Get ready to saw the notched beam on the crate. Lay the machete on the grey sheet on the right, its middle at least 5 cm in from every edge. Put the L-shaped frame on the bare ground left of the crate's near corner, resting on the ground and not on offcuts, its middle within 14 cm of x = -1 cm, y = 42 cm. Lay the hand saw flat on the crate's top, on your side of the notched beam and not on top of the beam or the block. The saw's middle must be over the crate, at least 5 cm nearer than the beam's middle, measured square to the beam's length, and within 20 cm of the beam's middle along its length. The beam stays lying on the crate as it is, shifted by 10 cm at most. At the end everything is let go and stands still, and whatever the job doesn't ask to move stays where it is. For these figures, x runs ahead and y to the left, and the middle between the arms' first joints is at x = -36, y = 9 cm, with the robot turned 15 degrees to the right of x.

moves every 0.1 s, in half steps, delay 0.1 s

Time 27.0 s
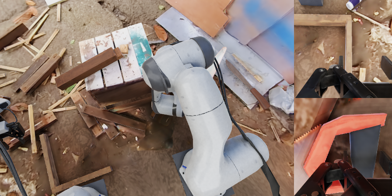C571 R558796347529595508419529449046e520635326 L355727271521584450408501462065e403587245

R500498500500500500460
R500498500500500500460
R500498500500500500460
R500498500500500500460
hold
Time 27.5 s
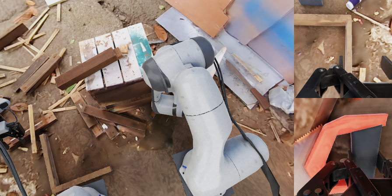C571 R558796347529595508419529449040e520634326 L355727271521584450408501462065e403587245

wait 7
R500474500
R500450500
R499410502498502504490
R501374503496504507490
R501340510492510519490
R502318513489516528490
R501304514486520538490
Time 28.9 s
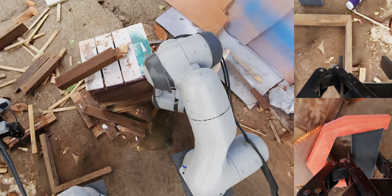C571 R558783349526597505416525452040e523621321 L355727271521584450408501462065e403587245

R500300513485522544490
R499302511486522547490
R494306508488520548490
R489310508490518544490
R485316508490518540490
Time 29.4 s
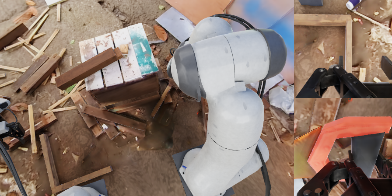C571 R560752355501600493406498466040e539592302 L355727271521584450408501462065e403587245

R481318510494514528490
R478322515498508517490
R479322523501504510490
R479322527503502506490
R472322526504502505490
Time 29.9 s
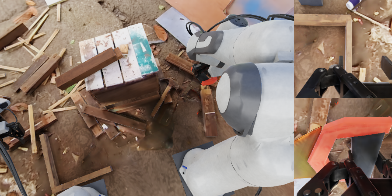C571 R560722357488599488405485472040e556578279 L355727271521584450408501462065e403587245

R469324524503502504490
R441338513504502502490
R413352505505502498490
R380390490507502495490
R357422478507500490490e504498441
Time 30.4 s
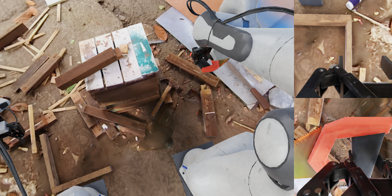C571 R551694360486599490405484473040e565575260 L355727271521584450408501462065e403587245

R347456468507500490490e492498460
R344478461506500489490
R349492460506500489490
R350496462509500491490
R348496466510500494490
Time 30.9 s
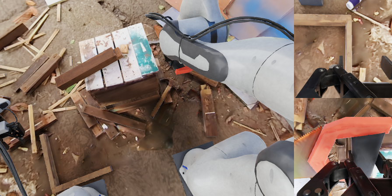C571 R523688353493599493404491472040e564574254 L355727271521584450408501462065e403587245

R347496468510502494490
R344496468508502493490
R341498471508502493490
R338498476506500492490
R333498481506500492490
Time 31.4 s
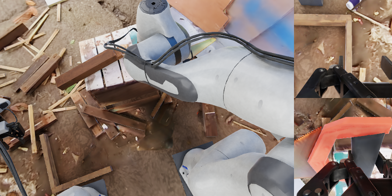C571 R495688344498600498404497472040e558574255 L355727271521584450408501462065e403587245

R332500482506500492490
R330502483507500490490
R331502481507500490490
R329504481506500489490
R335524482506500489490
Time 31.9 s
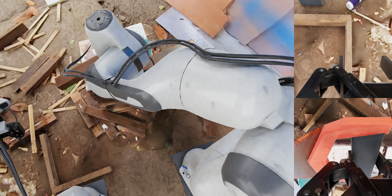C571 R467689337502600503404503471040e547575263 L355727271521584450408501462065e403587245

R343544484504502488490
R373572491500502491490
R400592501499502493490
R431590510
R451580515
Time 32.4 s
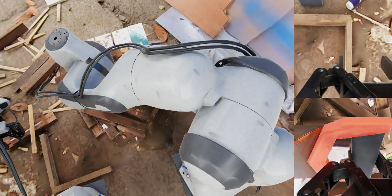C571 R445699333507600504404508472040e532579273 L355727271521584450408501462065e403587245

R462548511
R467522507
R470504504
R473496504
R476496503
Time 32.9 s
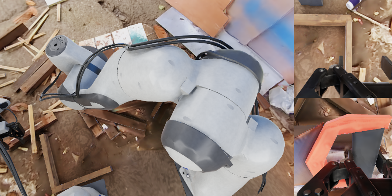C571 R442708334508600504404509473040e525583278 L355727271521584450408501462065e403587245

R479498500
R484500500
R490500501
R496500503
hold
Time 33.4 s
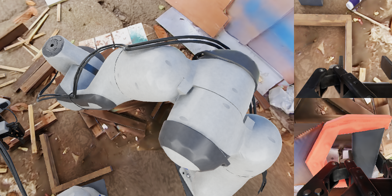C571 R439707334507600505404508472040e524584278 L355727271521584450408501462065e403587245

R504500502
R504500500
R504500500
R504498500
R504498500
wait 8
R501504498
R501510498
R501514498
R501520498
R500526500
R500526500
